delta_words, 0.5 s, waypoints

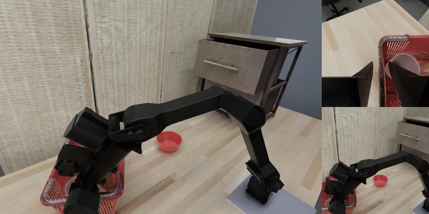R -185 382 282, -63 77 -11, -17 0 98, 29. Camera 536, 2 45 89, 100 -6 0

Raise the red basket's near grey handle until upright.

R tipaway 0 close 29
